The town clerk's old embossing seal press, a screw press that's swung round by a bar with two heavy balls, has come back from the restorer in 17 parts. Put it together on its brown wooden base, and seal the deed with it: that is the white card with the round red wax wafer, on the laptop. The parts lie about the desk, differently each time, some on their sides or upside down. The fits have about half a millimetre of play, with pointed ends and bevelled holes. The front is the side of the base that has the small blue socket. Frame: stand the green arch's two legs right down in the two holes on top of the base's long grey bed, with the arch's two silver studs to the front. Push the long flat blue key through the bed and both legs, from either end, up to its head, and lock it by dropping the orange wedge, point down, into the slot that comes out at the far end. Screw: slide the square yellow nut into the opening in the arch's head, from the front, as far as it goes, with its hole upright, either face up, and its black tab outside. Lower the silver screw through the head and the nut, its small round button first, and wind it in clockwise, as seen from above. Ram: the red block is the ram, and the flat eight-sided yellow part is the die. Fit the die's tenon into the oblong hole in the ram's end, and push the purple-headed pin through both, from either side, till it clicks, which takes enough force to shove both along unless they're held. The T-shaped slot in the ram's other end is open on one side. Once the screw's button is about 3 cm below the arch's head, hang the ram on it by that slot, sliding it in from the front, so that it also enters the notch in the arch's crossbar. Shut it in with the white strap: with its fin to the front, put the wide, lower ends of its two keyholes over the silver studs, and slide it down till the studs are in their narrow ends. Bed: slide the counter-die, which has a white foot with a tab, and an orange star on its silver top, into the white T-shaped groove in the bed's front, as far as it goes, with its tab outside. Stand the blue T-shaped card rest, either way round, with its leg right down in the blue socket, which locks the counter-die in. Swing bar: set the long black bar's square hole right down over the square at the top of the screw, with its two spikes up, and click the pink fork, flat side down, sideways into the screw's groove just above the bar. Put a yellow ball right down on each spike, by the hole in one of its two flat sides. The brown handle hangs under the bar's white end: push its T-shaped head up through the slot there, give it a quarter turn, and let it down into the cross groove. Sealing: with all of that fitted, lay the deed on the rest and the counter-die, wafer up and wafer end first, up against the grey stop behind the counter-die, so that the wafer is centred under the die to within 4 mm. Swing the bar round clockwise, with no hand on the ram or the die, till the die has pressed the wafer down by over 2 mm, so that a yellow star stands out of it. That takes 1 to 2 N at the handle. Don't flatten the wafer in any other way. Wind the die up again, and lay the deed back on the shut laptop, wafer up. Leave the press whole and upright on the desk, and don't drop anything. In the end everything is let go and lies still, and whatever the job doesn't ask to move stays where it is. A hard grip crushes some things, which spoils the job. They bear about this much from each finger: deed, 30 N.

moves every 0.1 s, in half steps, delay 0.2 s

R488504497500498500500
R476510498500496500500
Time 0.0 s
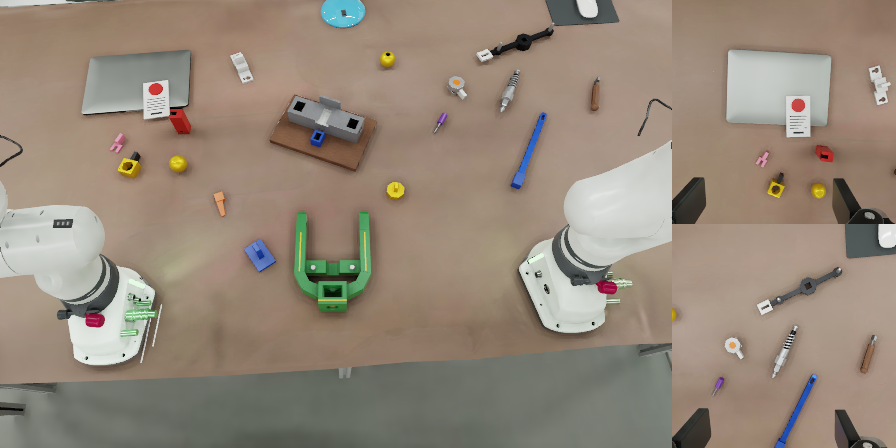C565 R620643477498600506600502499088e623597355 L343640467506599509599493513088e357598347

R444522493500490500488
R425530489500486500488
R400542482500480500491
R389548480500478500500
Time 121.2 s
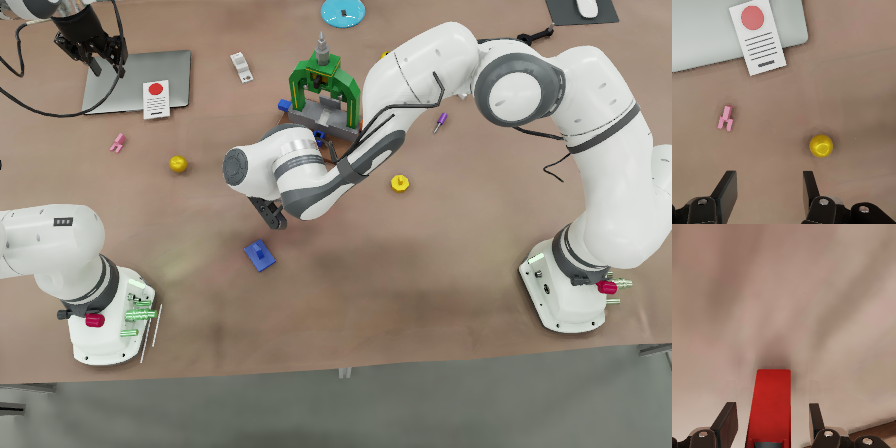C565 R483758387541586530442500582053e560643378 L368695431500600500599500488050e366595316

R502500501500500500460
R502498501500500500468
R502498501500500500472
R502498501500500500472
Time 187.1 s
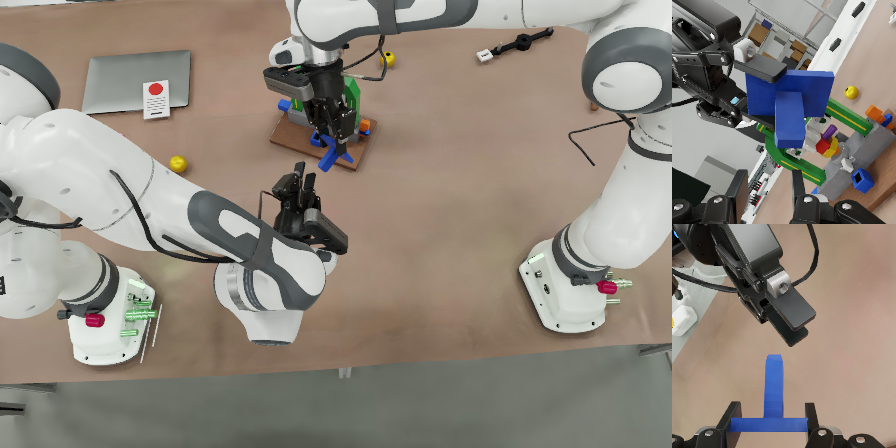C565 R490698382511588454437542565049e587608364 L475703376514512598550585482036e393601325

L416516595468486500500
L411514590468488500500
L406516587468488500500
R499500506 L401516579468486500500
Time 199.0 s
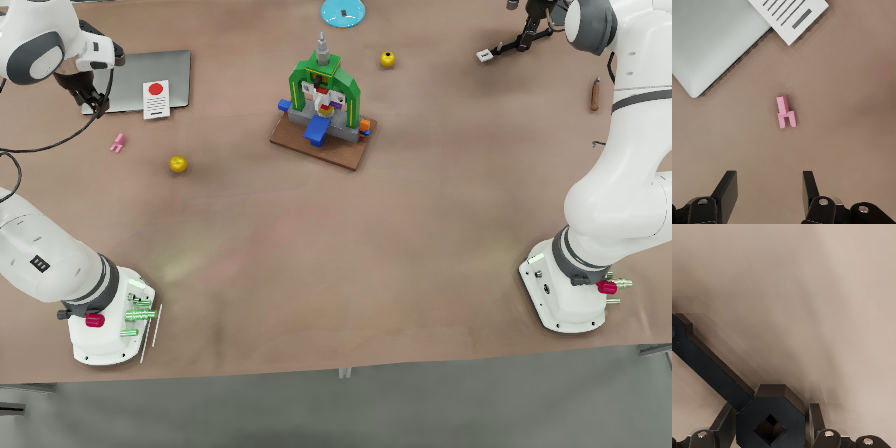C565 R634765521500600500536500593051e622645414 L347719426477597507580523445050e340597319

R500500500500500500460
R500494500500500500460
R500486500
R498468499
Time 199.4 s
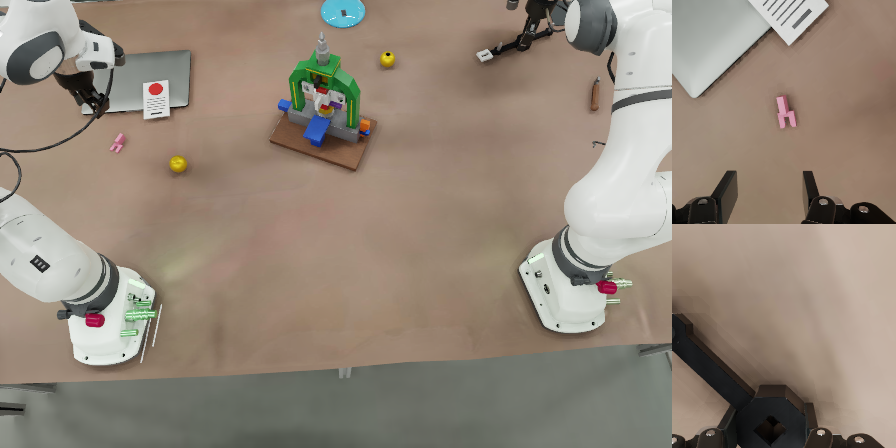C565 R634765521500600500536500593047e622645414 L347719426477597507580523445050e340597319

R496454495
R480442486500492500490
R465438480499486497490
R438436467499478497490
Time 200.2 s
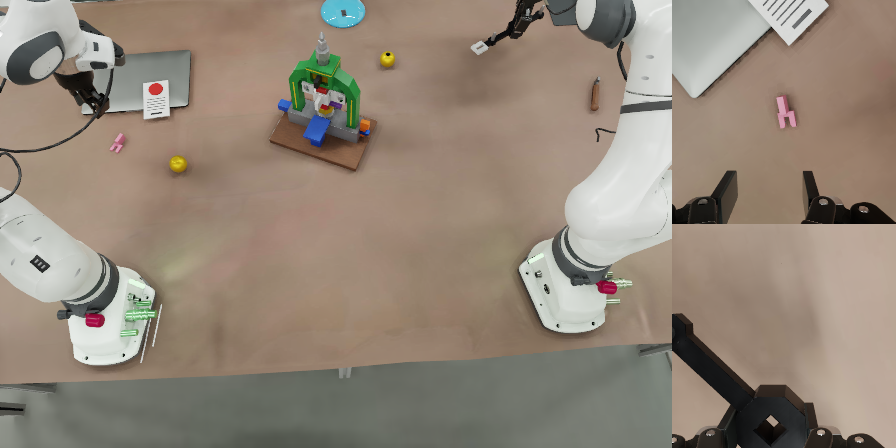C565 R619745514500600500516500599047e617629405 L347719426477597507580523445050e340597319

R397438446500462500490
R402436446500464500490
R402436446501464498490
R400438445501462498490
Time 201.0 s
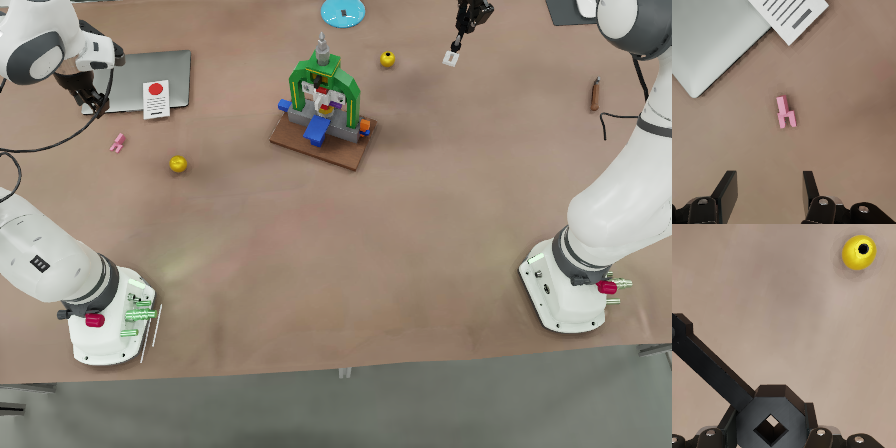C565 R573719491500600500459500591047e609611384 L347719426477597507580523445050e340597319

R399436447500462500490
R401436452500462500490
R401436452500464500490
R400438449499464497490
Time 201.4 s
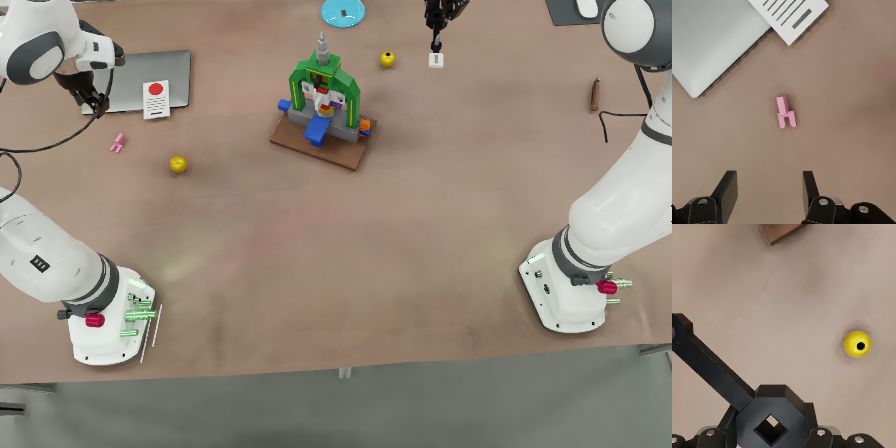C565 R553707481500600500437500578047e606607378 L347719426477597507580523445050e340597319

R397436450499462497490
R398436453501462498490
R397438455500464500490
R400438454498464499490
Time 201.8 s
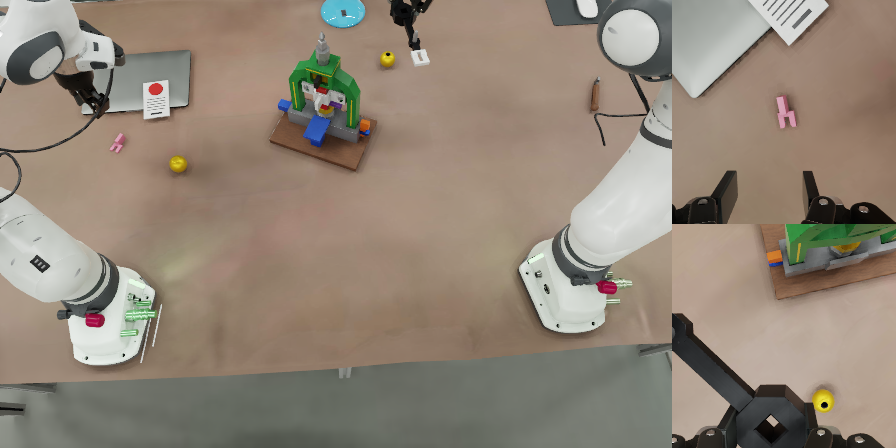C565 R531694470500600500417500556047e602607375 L347719426477597507580523445050e340597319

R398438453499462497490
R406446460501466498490
R412456461501470498490
R439478474500478500490
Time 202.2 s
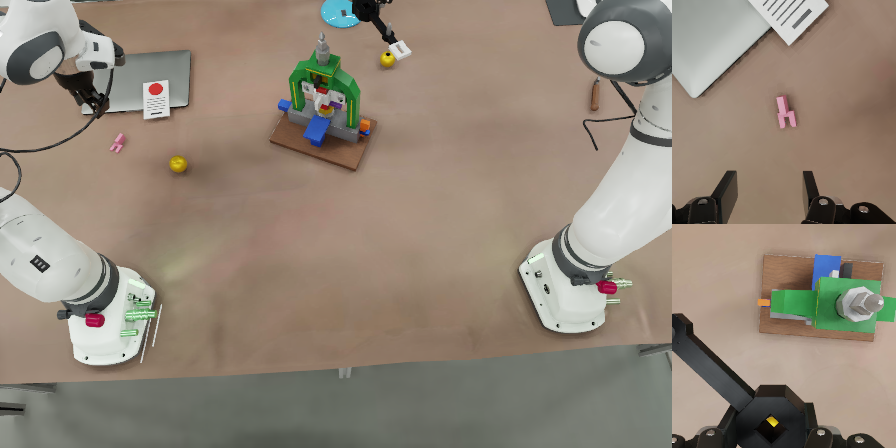C565 R506679458500600500404500526047e594611376 L347719426477597507580523445050e340597319

R456492484500484500490
R481506496500492500490
R491508499
R500506500
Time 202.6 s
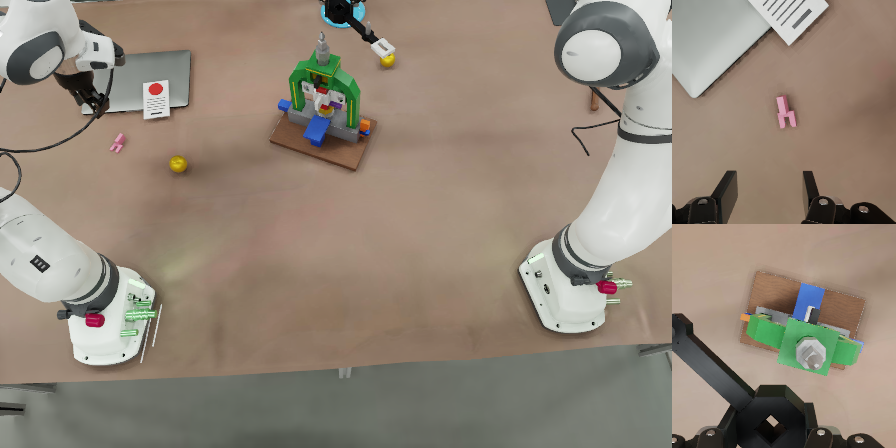C565 R493676452500600500401500511047e587615378 L347719426477597507580523445050e340597319

hold
hold
hold
hold
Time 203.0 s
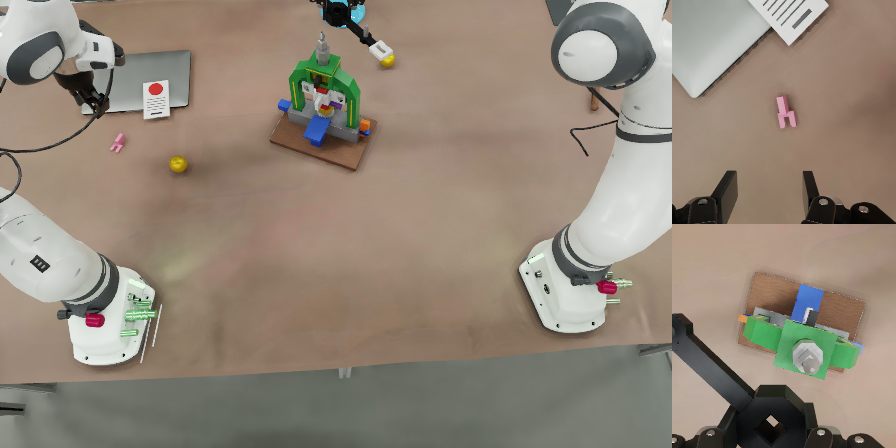C565 R493677452500600500401500511047e587616379 L347719426477597507580523445050e340597319

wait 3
R497498498
R493500496
R489500491
R489500491
R490500494
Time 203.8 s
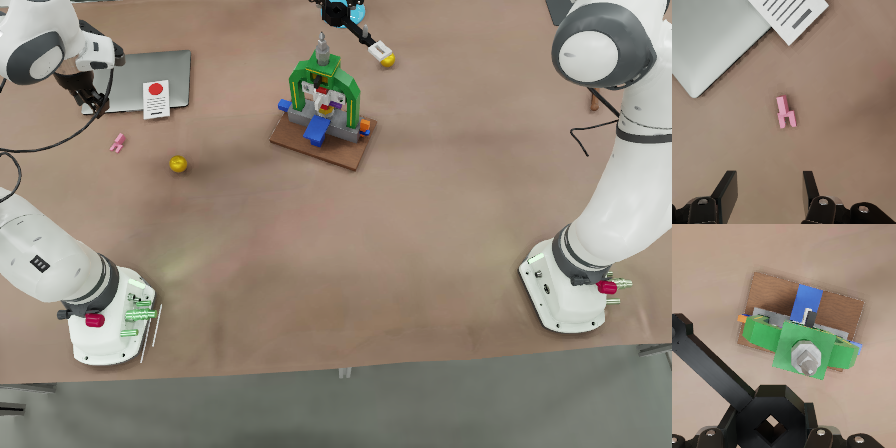C565 R492677451500600500401500511047e587616379 L347719426477597507580523445050e340597319

R489502496
R488502493
R490502494
R492500493
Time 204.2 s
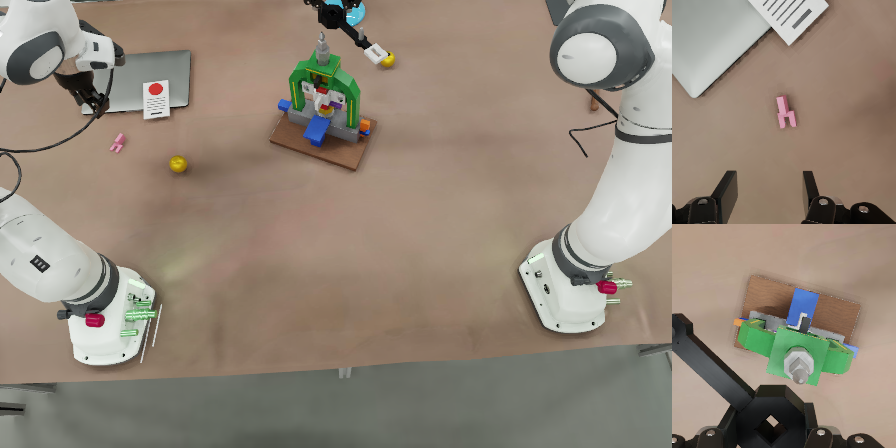C565 R490677450500600500401500511047e586616378 L347719426477597507580523445050e340597319

R491500492
R491500492
R491500492
R490500494
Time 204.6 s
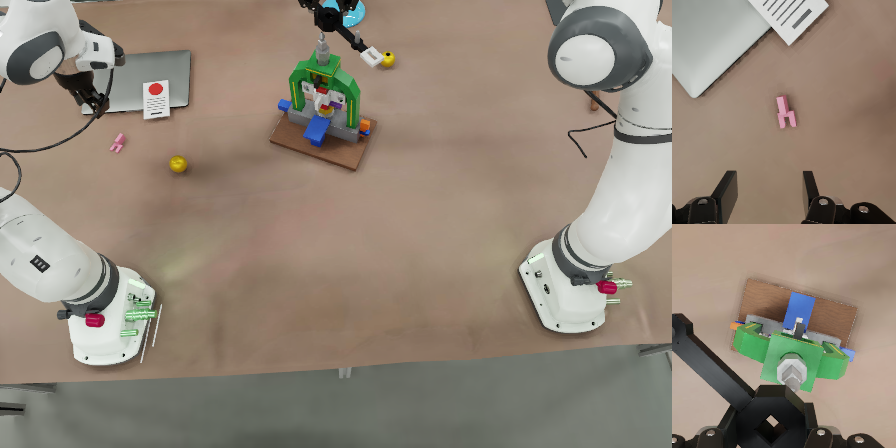C565 R488677448500600500401500511047e585617378 L347719426477597507580523445050e340597319

R490500494
R491502492
R491502492
R492500493
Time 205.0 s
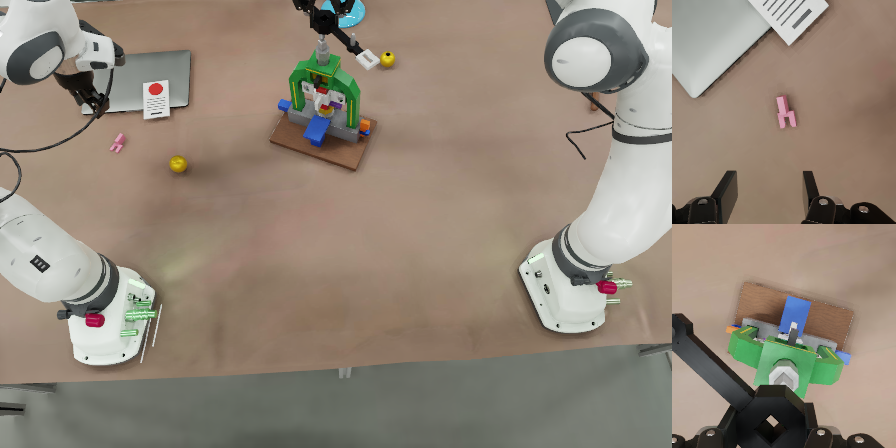C565 R486678446500600500401500511047e584617378 L347719426477597507580523445050e340597319

R493506496
R495510497
R497510498
R497510501
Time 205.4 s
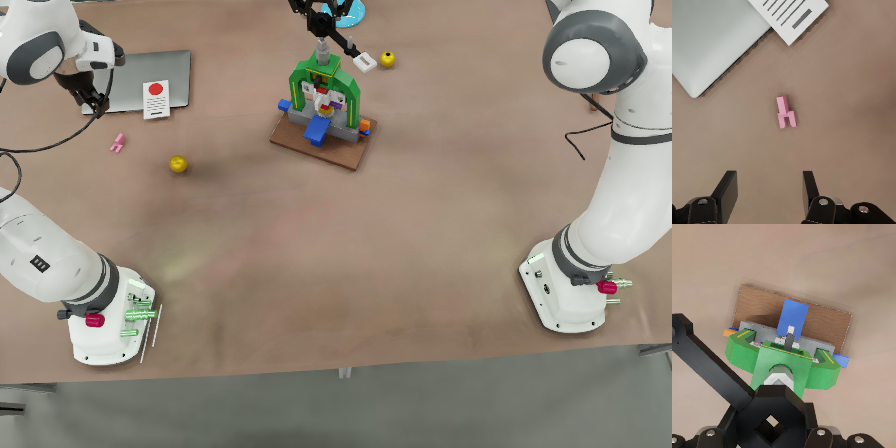C565 R484678445500600500401500511047e583618378 L347719426477597507580523445050e340597319

R499510502
R501512503
R500514500
R500514500
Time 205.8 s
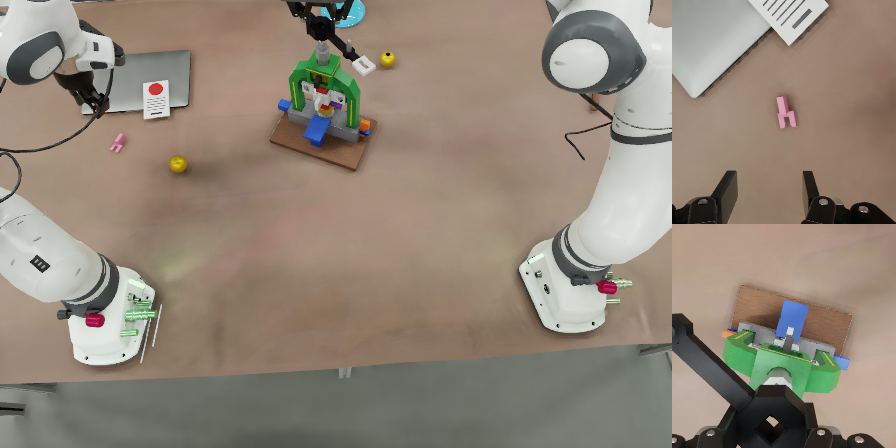C565 R484680445500600500401500511047e583618378 L347719426477597507580523445050e340597319

R500510500
R502510501
R502512501
R500512500
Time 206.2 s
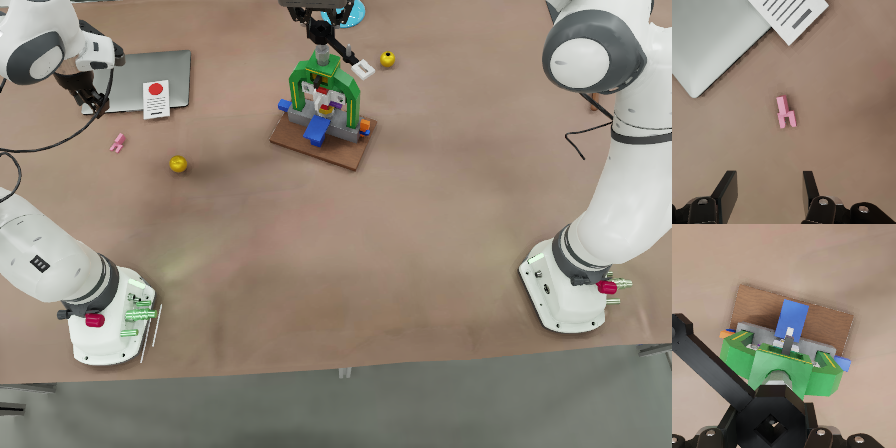C565 R484683445500600500401500511047e583618378 L347719426477597507580523445050e340597319

R500512500
R500512500
R500512500
R500512500
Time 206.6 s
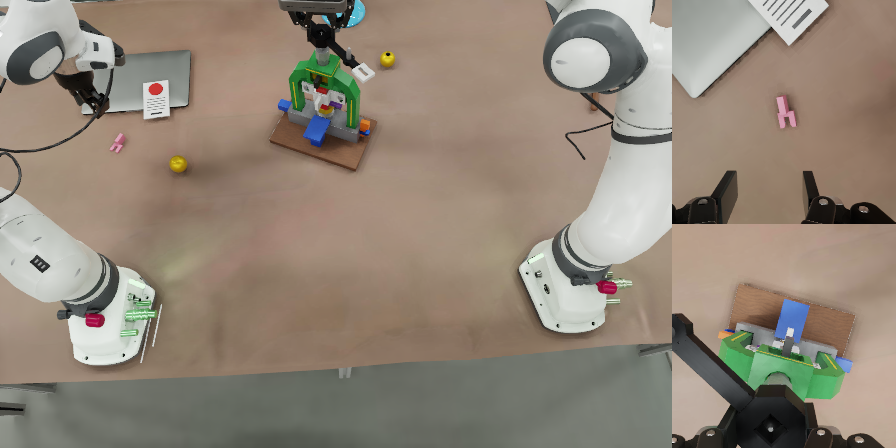C565 R484685445500600500401500511047e583617378 L347719426477597507580523445050e340597319

R500512500
R500512500
R500512500
R500512500
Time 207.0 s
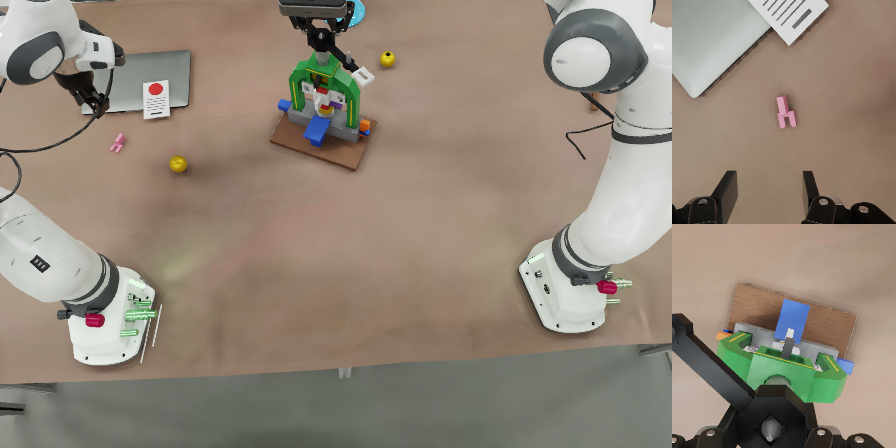C565 R484688445500600500401500511047e584617378 L347719426477597507580523445050e340597319

R500512500
R500510500
R500508500
R500506500
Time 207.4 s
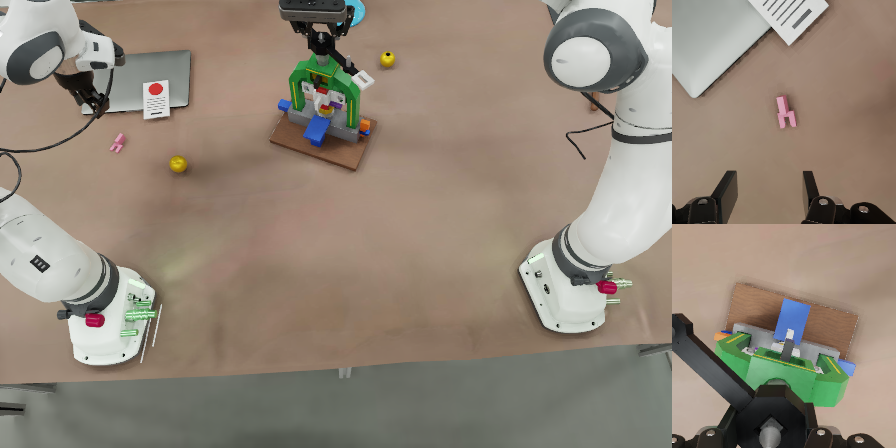C565 R484691445500600500401500511047e584617378 L347719426477597507580523445050e340597319

hold
hold
hold
R500500500500500500514
R500498500500500500510
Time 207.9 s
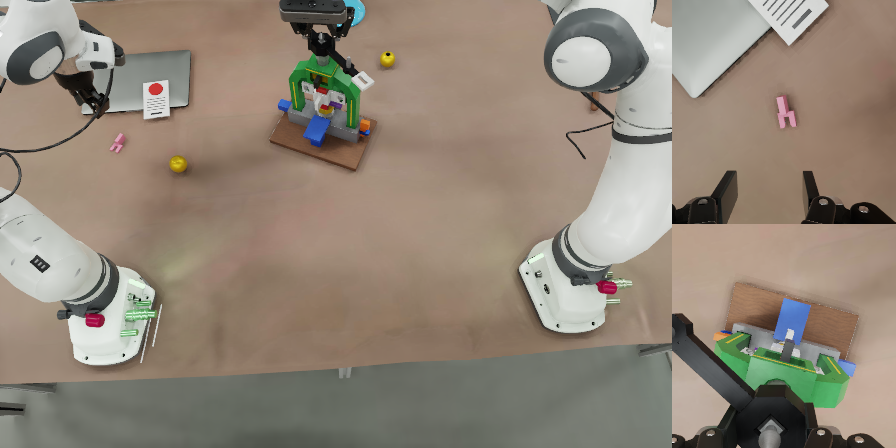C565 R484691445500600500401500511047e584617378 L347719426477597507580523445050e340597319

R500492500500500500510 L499500502500494500500
R500486500 L499500502503488499500
R500472500 L498500503505472496500
R500462500 L499500506507460495500
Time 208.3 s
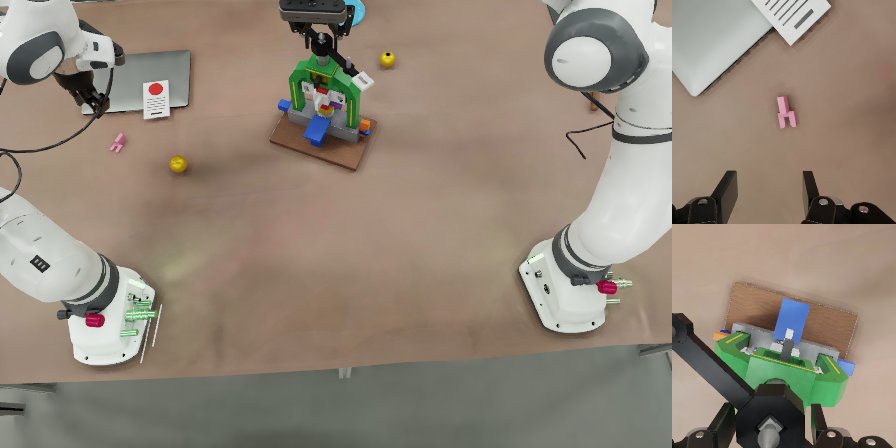C565 R484691445500600501401500511058e584617378 L346719426477597507581523447050e340597319

R503454502500504500500 L497502510510448494482
R507454504500508500500 L499504509512440495482
R518472513500522500500 L498506508513436494486
R527488520497536501500 L498506508513434494495
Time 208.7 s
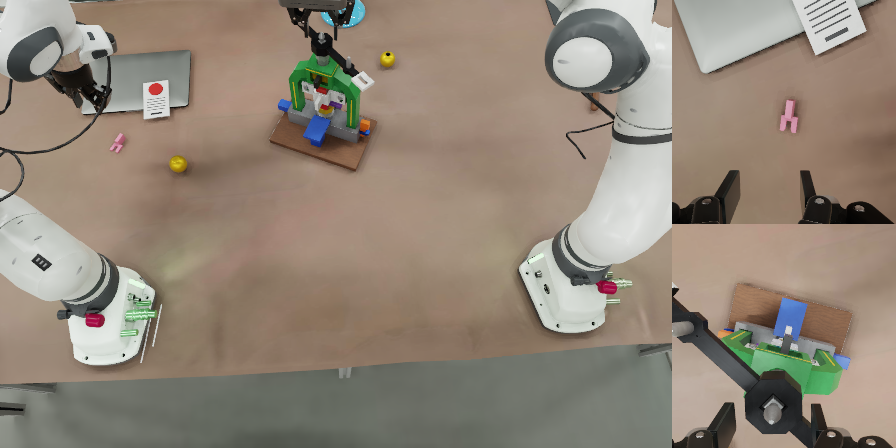C565 R484683445499600501401499512057e584617378 L346719427479598506594522474046e342597320

R538516534498550503500 L497508510511434493500
R544532539500560504500 L499510509510436494500
R549542540501564505500 L497512510510436494500
R550542538501566505500 L498512508510434494500
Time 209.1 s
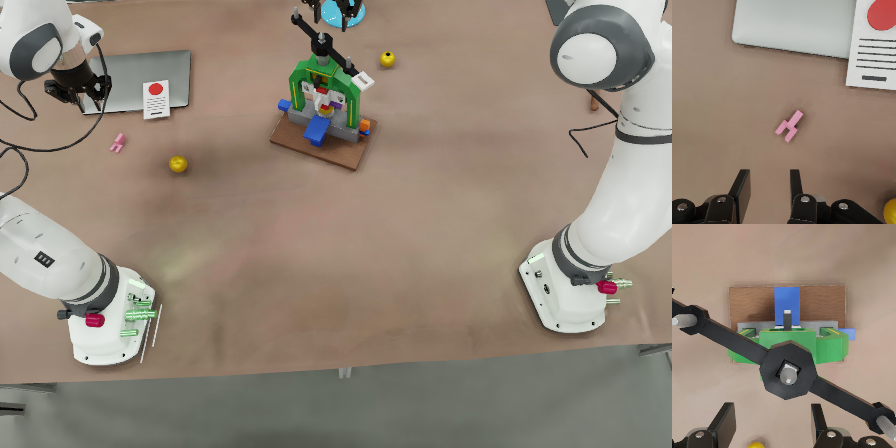C565 R491681451498600501410498544057e587615378 L345721428481598505594516531031e346596323

R550540541501566505500 L497514510508434493500
R550542541499566506500 L499514509508434493500
R548542541499568506500 L499516509508434493500
R548542541500568504500 L498516508510434494500
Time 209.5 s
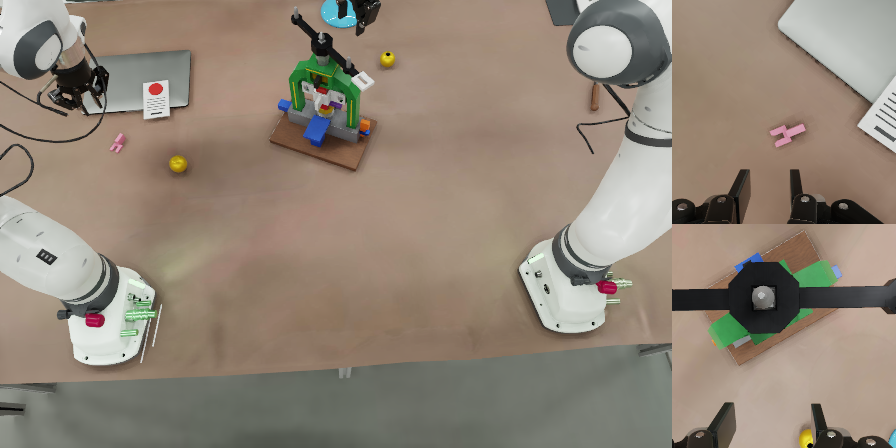C565 R502690460496600503443495582057e592612377 L344724430484599503567509574031e349595327

R548540541501566505500 L497516510508434493500
R549540540501566505500 L499518509506434494500
R552542542500568504500 L498518508506436494500
R548542541500568504500 L499518509506436494500
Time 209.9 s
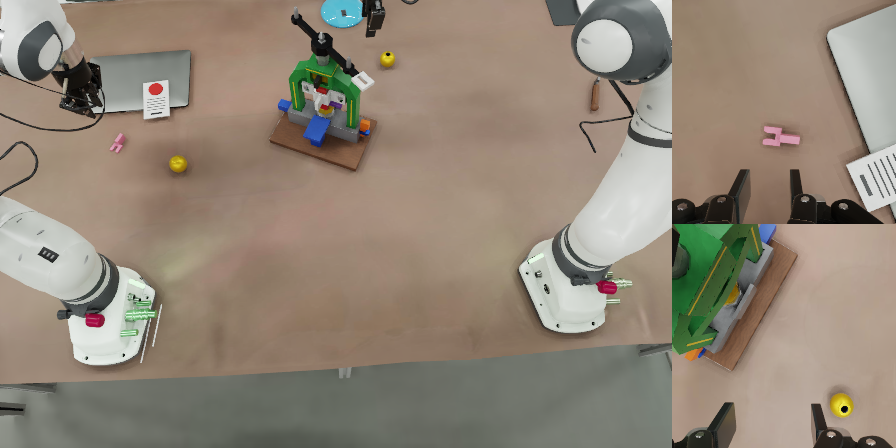C565 R512699469494600506492493599057e595611377 L343727431487599502522501598031e351595332

R545540542501566505500 L498520508506434494500
R547542543501566505500 L498524508506434494500
R548540541500566504500 L498524511504434493500
R545540542500566504500 L499524509504434493500
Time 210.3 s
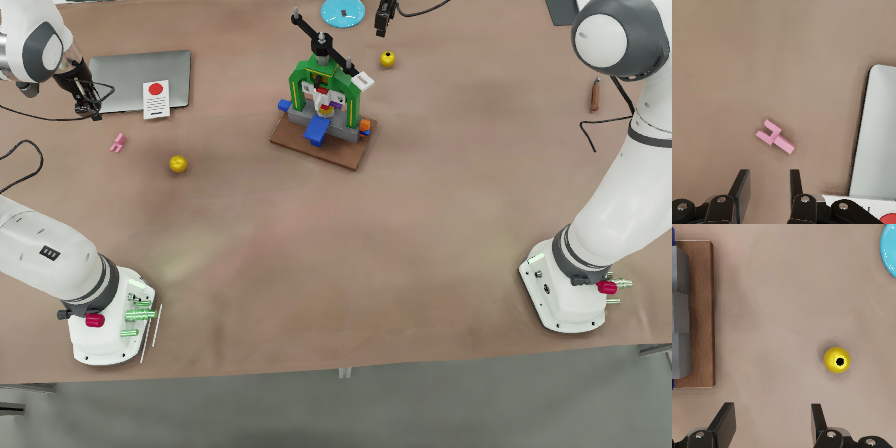C565 R523708478494599509543494590057e596611379 L343731433491600501472496596031e354596337

R538536538501556503500 L498524508502434492500
R532530532501548503500 L499528509501434494500
R520520521501532503500 L499534509501440494500
R513512514501518503500 L499536509503448495500
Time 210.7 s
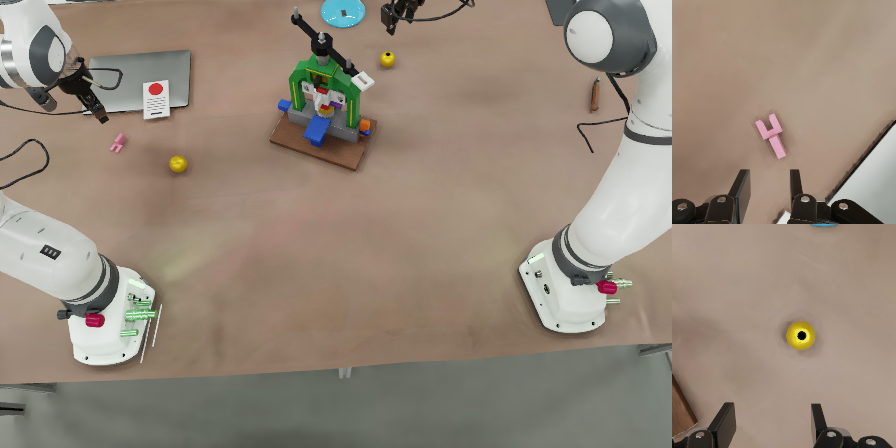C565 R533716487496599512579496561057e596613382 L342737434496600500428497569031e356597343

R502504504500508500500 L501538505502462497500
L502536504499476497500
L504528505499488497500
L503520506
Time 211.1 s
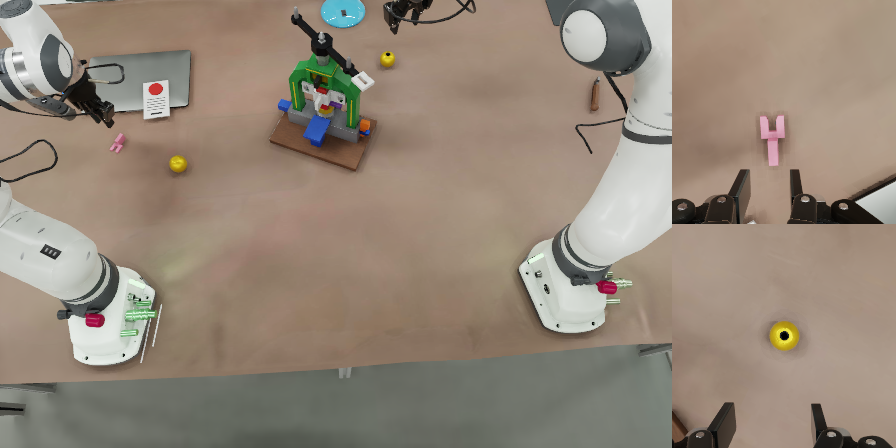C565 R535718489496599512586497551057e596614383 L341745435499600500409499541031e359599350

R502500504 L501508503
hold
hold
hold
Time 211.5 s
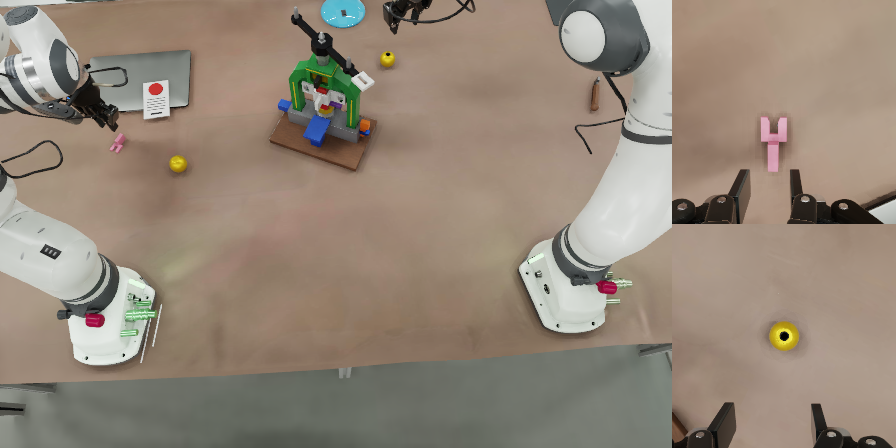C565 R535718489497599512586496551057e596614383 L342748435500600500407500538031e361600354

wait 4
L502506501
L500514500
L500532500
L499546502
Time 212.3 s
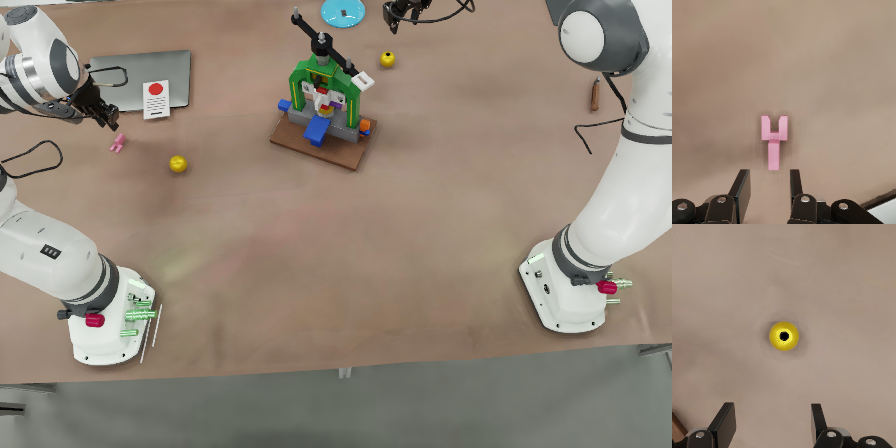C565 R535718489497599512586496551057e596614383 L342748435500600500407500538031e361600354

L501550503
L501546503
L499538502
L499536502
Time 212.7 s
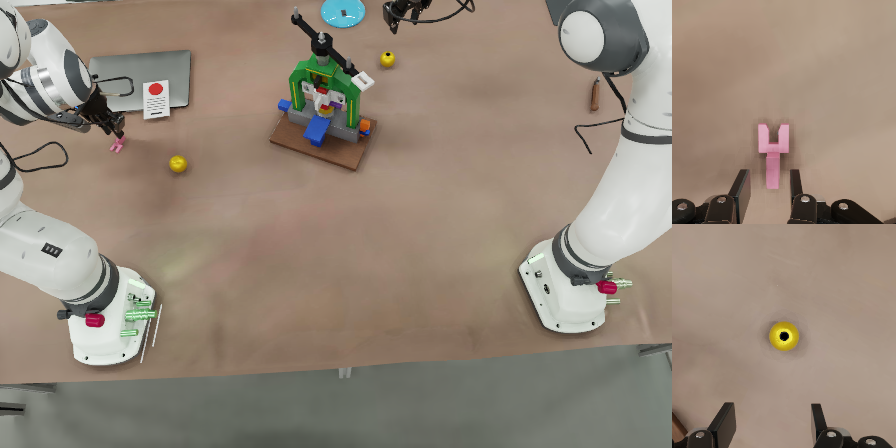C565 R535718489497599512586496551057e595614383 L342757435500600500407500538031e364604362

L498526503
L498518503
L499506502502500501469
L499504502502500501469
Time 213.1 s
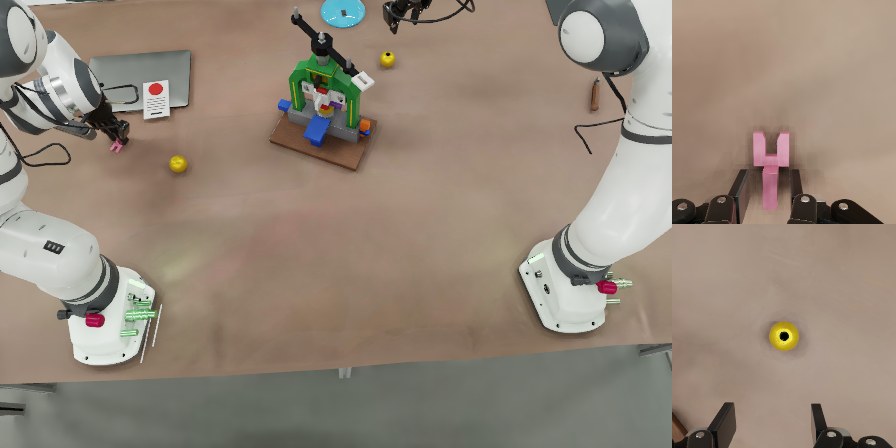C565 R535718489497599512586496551057e595614383 L342763435500600500407500538031e366607367

L500502500500500500472
L500502500500500500482
L498502499500500500490
L498502499500500500490
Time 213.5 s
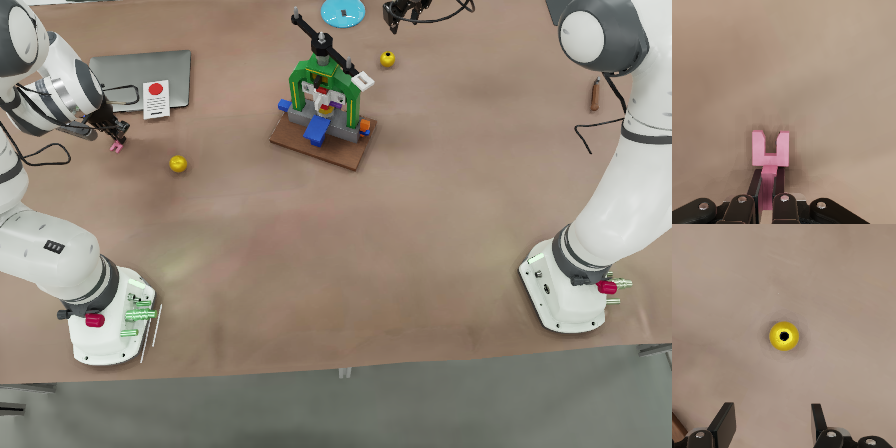C565 R535718489497599512586496551057e595614383 L342764435500600500407500538010e366608368

L498502499500500500490
L500494500
L500488500
L502470501
L504454500
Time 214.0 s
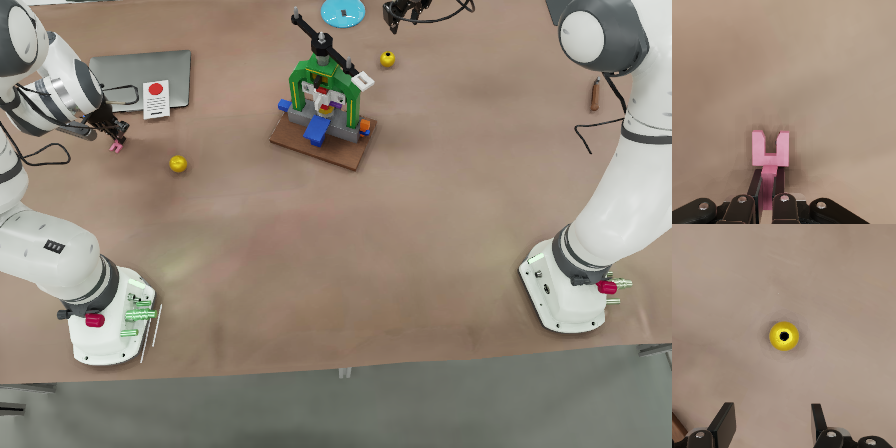C565 R535718489497599512586496551057e595614383 L342764435500600501407500538010e365607367

L516436500500506500490
L525426501500512500490
L545414505500518500490
L557406510497524501490
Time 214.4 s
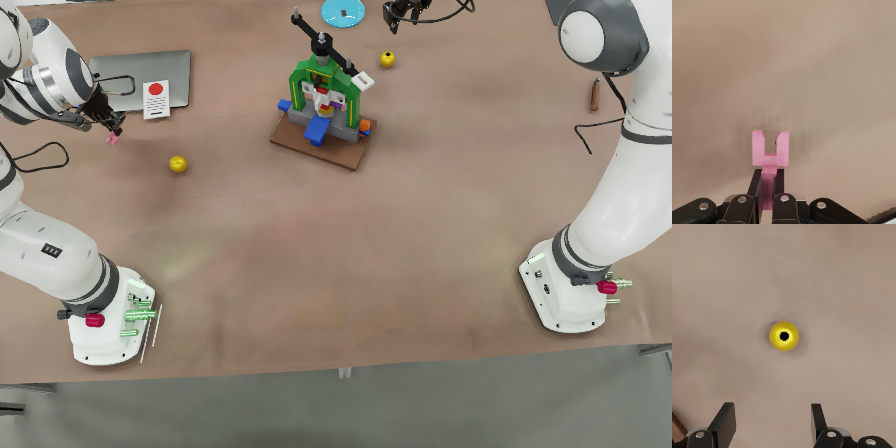C565 R535718489497599512586496551057e595614383 L343756436500600501408500540010e364603361

L574404512497530501490
L579404515499534502490
L586408515500536500490
L590410512499536502490
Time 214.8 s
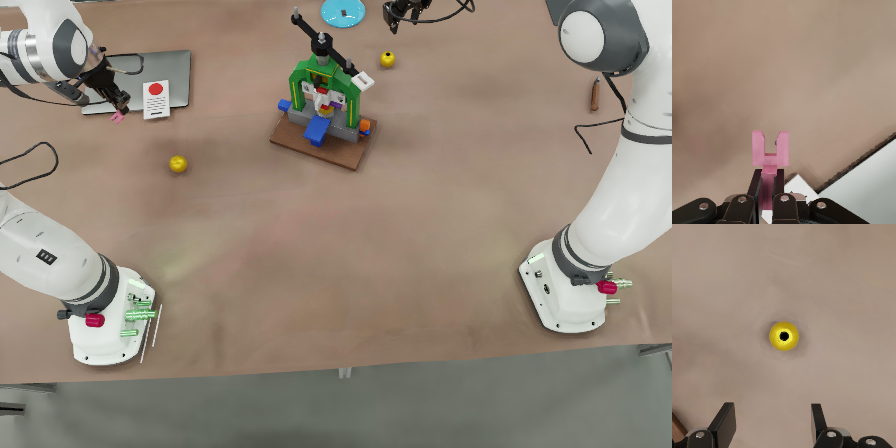C565 R535718489497599512586496551057e595614383 L358734439501600501419500559010e359597344

L594414513497538501490
L596418514499540502490
L600422511500540500490
L602424508500540500490
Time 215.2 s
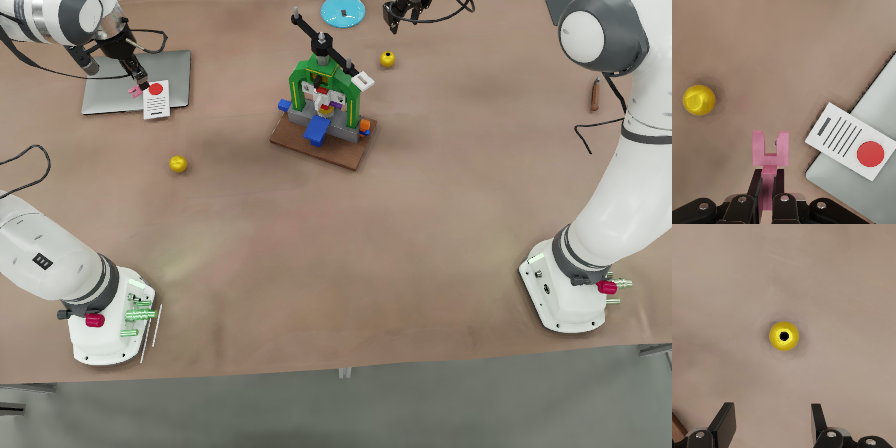C565 R535718489497599512586496551057e595614383 L378716443501600501440499580010e358595337

L604426504497540501490
L605430505497540501490
L608436505497540501490
L611440504499540502490
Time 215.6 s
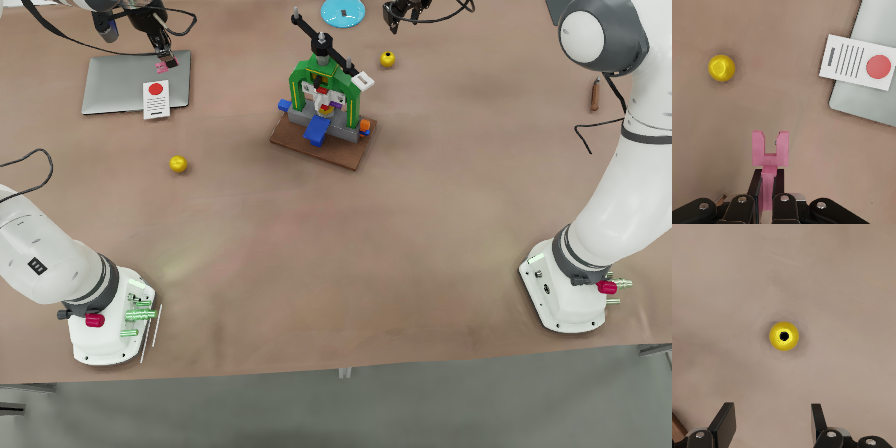C565 R535718489497599512586496551057e595614383 L401700444501600501468499595010e361595337

L613442500499542502490
L614446499500542500490
L614452494498542499490
L615454492497544501490
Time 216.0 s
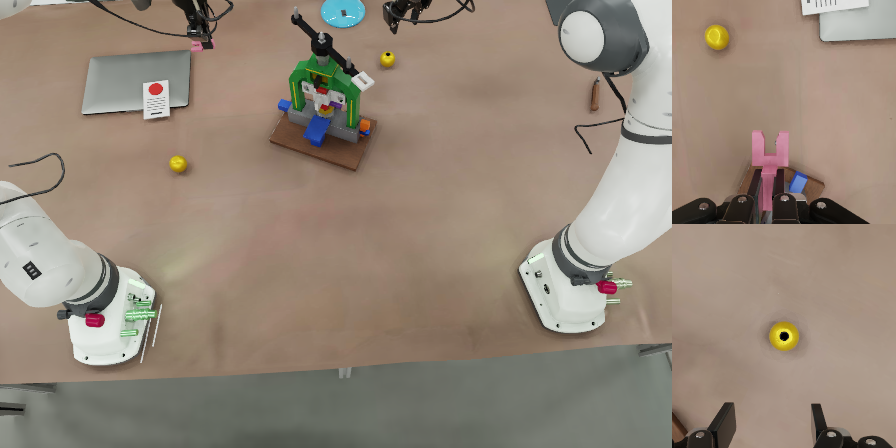C565 R535718489497599512586496551057e595614383 L422689445500600501496499600010e367596340

L620458488499544502490
L622462485499542502490
L619472481499544502490
L619474481499544502490
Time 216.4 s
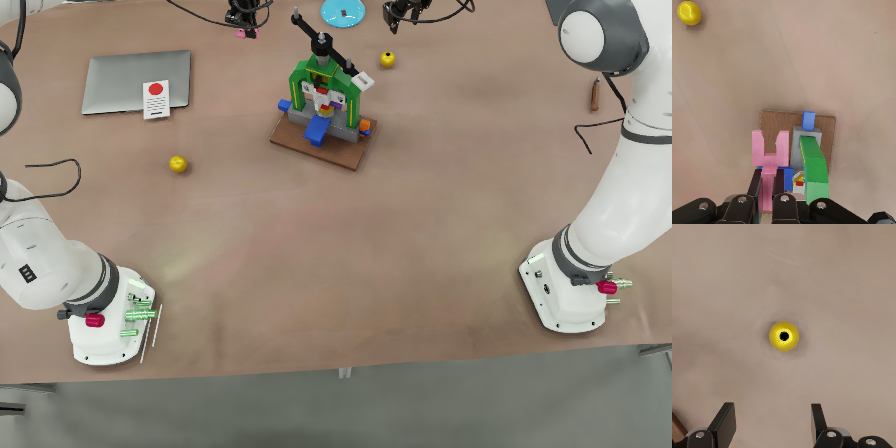C565 R535718489497599512586496551057e595614383 L451679442501600501534499594010e379600346

L619484478499542502490
L617492473499542502490e558540540
L597508480500536500490e546538536
L577520487500530500490
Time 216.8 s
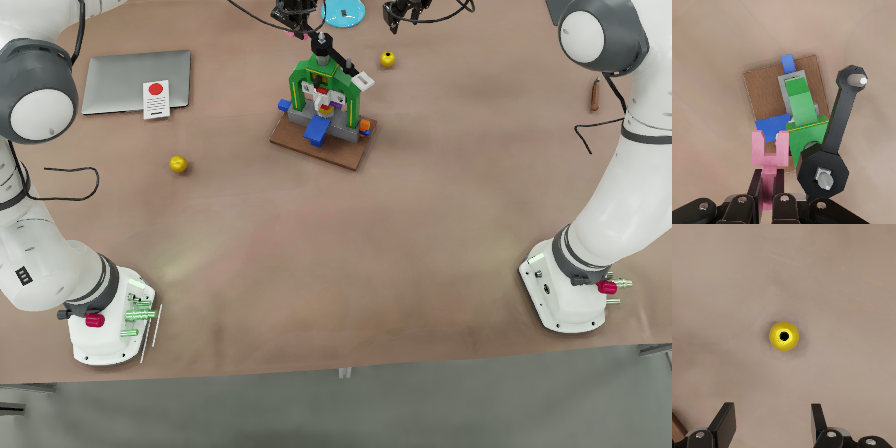C565 R535718489497599512586496551057e595614383 L478675437501600500563499577010e392606352

L546532492501520503490
L531532495502510501490
L508524502
L498516503
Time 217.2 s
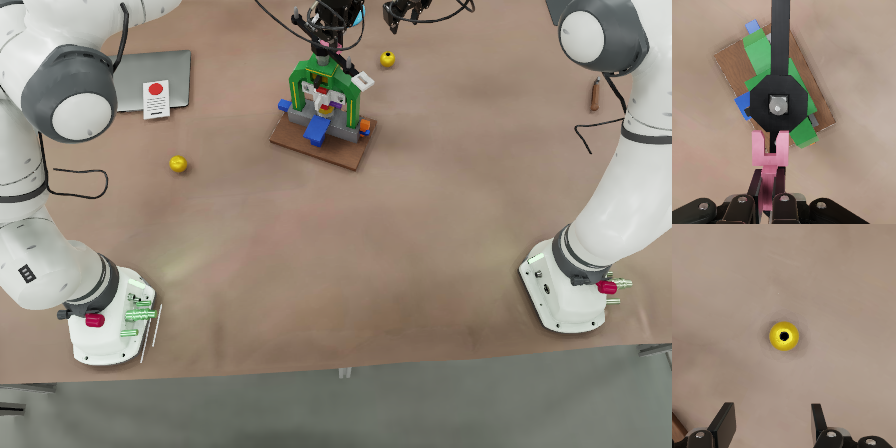C565 R535718489497599512586496551057e595614383 L493681433501600500577500563010e400613358

L496506500
hold
L497496498
L496496500
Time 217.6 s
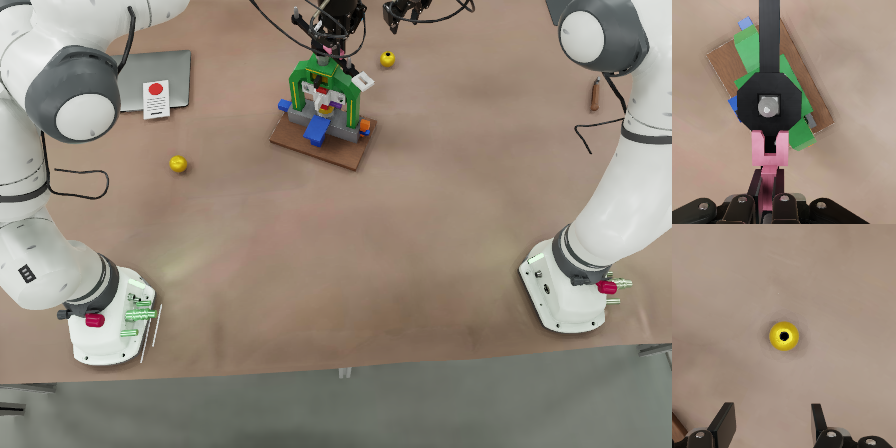C565 R535718489497599512586496551057e595614383 L494685434501600500578499563010e401613358

hold
hold
hold
hold
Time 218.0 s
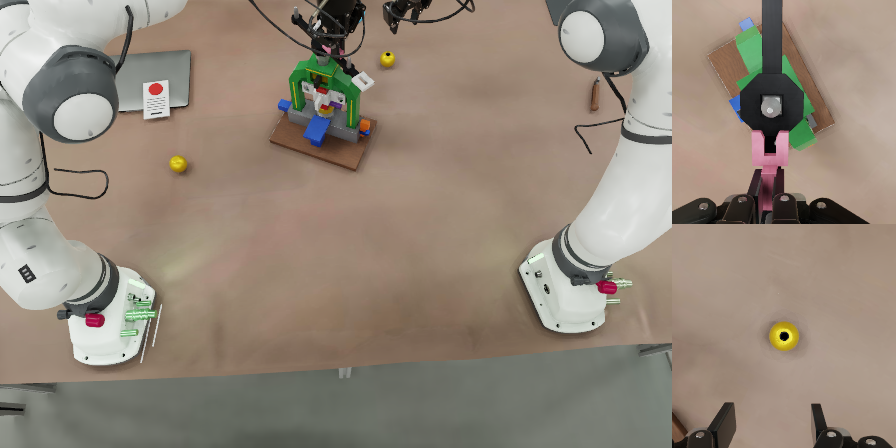C565 R535718489497599512586496551057e595614383 L493684434501600500578499563010e400613358

hold
L498500503
L496500507
L494502510
L493502512
L494502510499502502490
L496500511
L494500510
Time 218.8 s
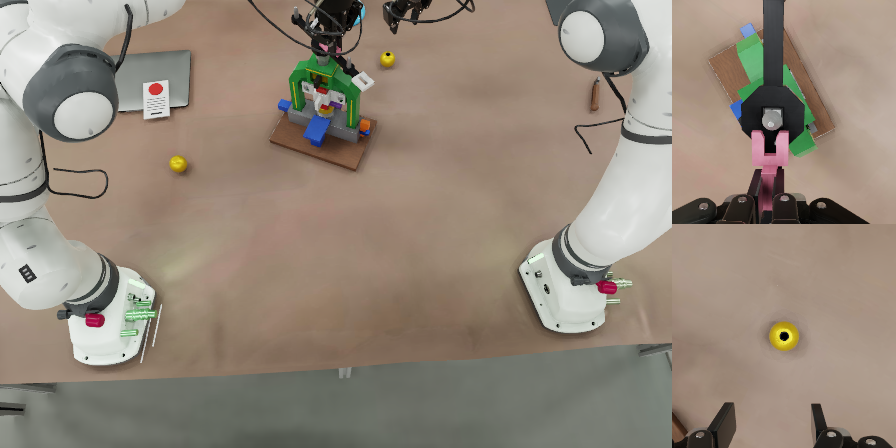C565 R535718489497599512586496551057e595614383 L492684436501600500578499563010e400613358

L494500510
L492500509
L492500509
L492500509
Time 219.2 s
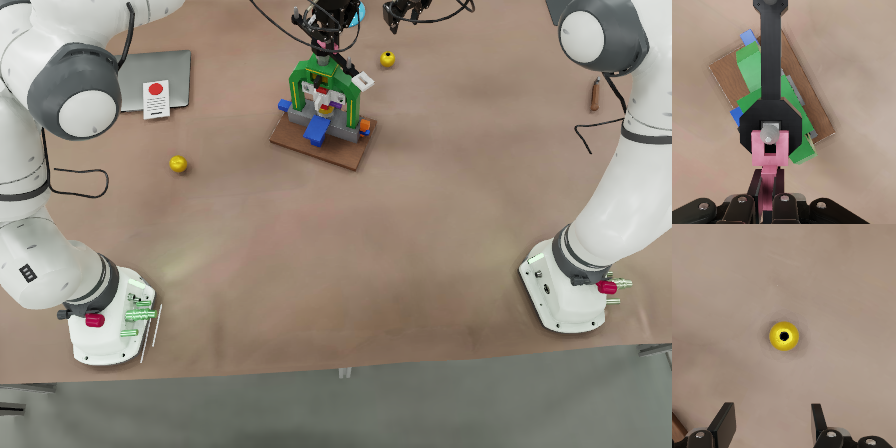C565 R535718489497599512586496551057e595614383 L490684438500600500578500563010e400614359

L492500509
L491500511
L494500510
L496500507
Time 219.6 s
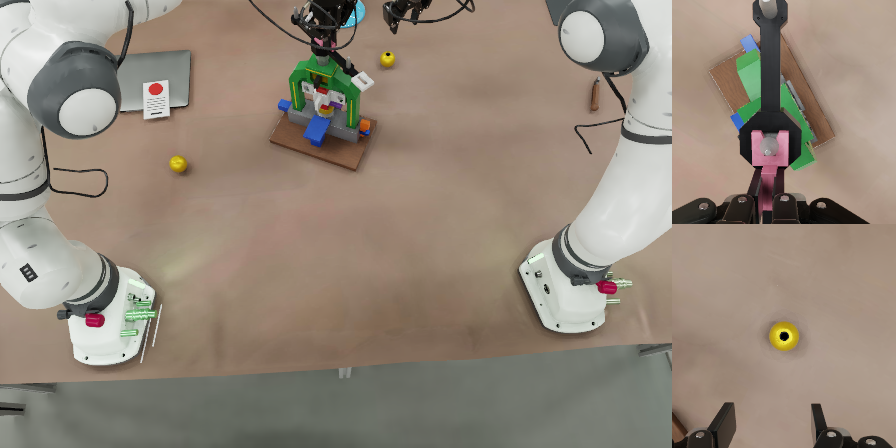C565 R535718489497599512586496551057e595614383 L489684439500600500578500563010e400614360

L495500509
L493500508
L493502508
L494502506
